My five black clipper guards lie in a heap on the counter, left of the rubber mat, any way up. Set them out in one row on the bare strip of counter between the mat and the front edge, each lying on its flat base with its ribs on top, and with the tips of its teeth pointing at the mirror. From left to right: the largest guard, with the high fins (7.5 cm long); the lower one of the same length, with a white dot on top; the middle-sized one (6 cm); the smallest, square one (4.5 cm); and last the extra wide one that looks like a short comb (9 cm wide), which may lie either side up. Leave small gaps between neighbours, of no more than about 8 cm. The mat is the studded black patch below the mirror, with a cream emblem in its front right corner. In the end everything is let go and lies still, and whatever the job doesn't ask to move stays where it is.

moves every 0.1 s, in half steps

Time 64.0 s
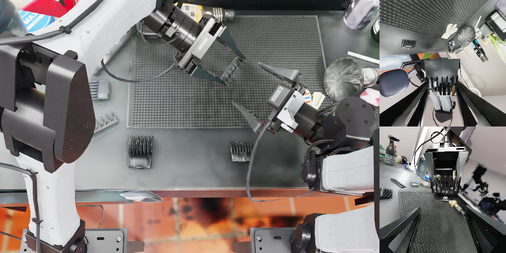C570 R531639325420504560552455573085 L524630326578550463560455567053

R487496535498514504500 L508518505486498497490
R492490536502512503500 L505520504489498498490
R492488536504508502500 L505522504490500499490
R490488535504506502500 L502518503493500500490
R489486531504506502500 L501512502
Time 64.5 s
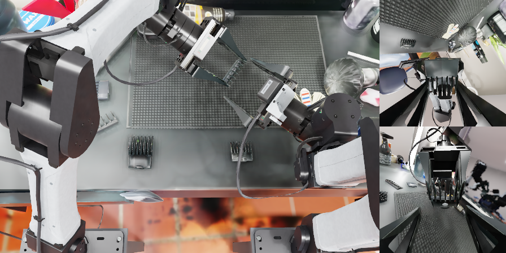C570 R528641328422504562555458572085 L525632326579548461559458569053

R488486529506506501500
R489484531506506501500
R493484529506506501500
R496484524506506501500
R499486520503504501500
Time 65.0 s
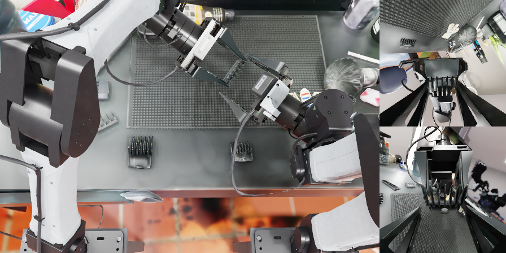C570 R526640330422504563555457572085 L525632326579547461559458569053

R499488517
R499484517506504501500
R499482517507504500500
R502486513506502501500
R500492507
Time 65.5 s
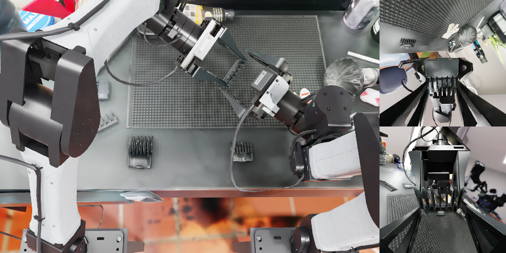C570 R526639332423503564556456570085 L525632326579547461559458569053

R499496503
hold
hold
hold
R497504495
R495506492
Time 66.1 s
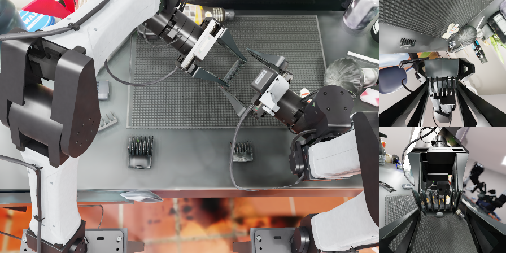C570 R526638332423502564556456570085 L525632326579547461559458569053

R495506492
R497510492
R500510493
R500510493
R500510493
R500510493
R500510493
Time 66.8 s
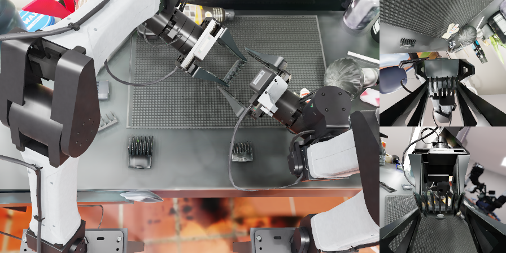C570 R525638332423502564556455569085 L525632326579547461559458569053

R500508493
R501506494
hold
hold
hold
hold
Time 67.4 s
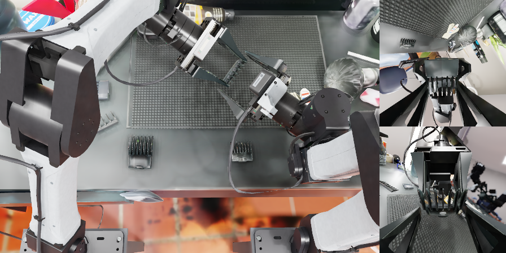C570 R525639331423503564556456570085 L525632326579547461559458569053

R500500500500500500460
R500500500500500500460
R500500500500500500478
R500498500500500500490
R500500500500500500491
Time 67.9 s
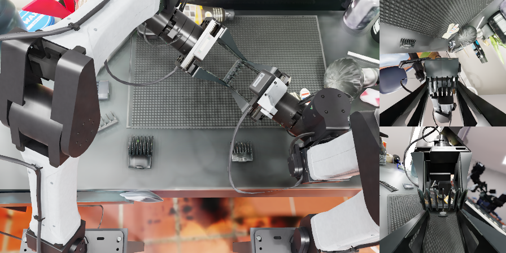C570 R525639331423503564556456570053 L525632326579547461559458569053

R500498500500500500491
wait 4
L500500500500500500538
L500500500500500500538
L500500500500500500521
R500496500
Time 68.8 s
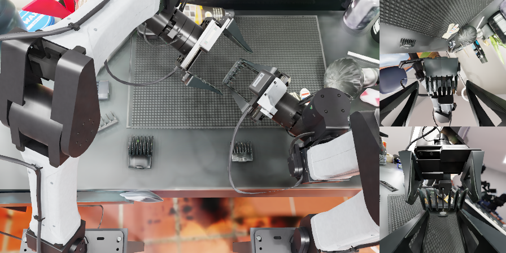C570 R525640331423503564556457570053 L525632326579547461559458569089

R500496500
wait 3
L487492506
L476486511
L460478524503498501500
L446474542507496500500
R494504506488508496490 L431498545508488512500
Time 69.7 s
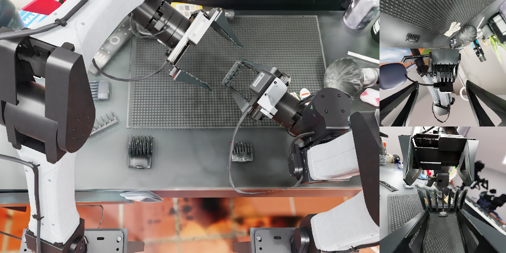C570 R525640331423505564557458571053 L518627327579548461559462571089

R489512512473516491490 L426522541507482522500
R484504520471522488490 L426538529502476532500
R488494532476526485490 L424540516498470537500
R491488542477528484490 L423532510497468540500
R494488542476530485490 L422528508495466544500
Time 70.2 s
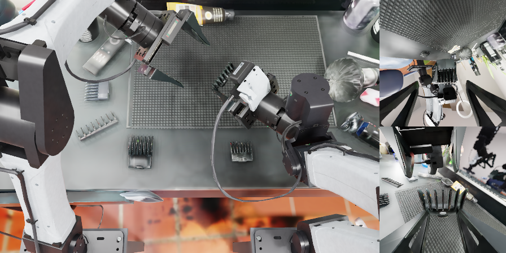C570 R521647331431532565561476576053 L505635332573563473555471579089

R494488538474530486490 L421532511495464544495
R493490533472532487490 L421538511494464545495
R493488529473532489490 L418538510494462545500
R493488526472532490490 L418538513494462545500
R494488520470532491490 L417538511495462544500
